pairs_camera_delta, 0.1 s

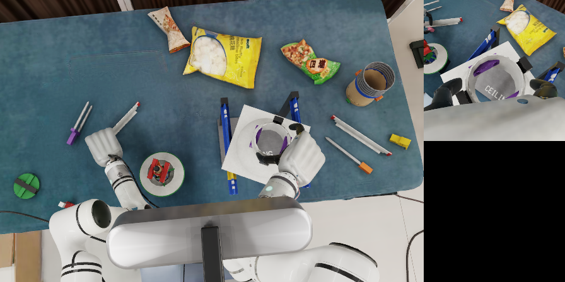R 143 4 822, -41 -31 86, 76 -63 14, 91, tips -2 78 138, -10 158 146, -18 69 92, -34 75 80, -50 77 69. L -303 12 1118, 1 -1 100, -42 -91 0, 25, tips -2 98 118, 17 122 145, 21 69 88, 37 74 78, 53 78 69. Camera 1119, 0 -23 -97

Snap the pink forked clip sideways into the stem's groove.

R: position x=+0 y=+0 z=+0 grip=+5 thumb thumb_x=+0 thumb_y=+0 thumb_z=+0 index index_x=+0 index_y=+0 index_z=+0 | L: position x=+0 y=+1 z=+8 rotation rx=-0.2 ry=-0.1 rz=+0.2 grip=-3 middle middle_x=+0 middle_y=+0 middle_z=+0
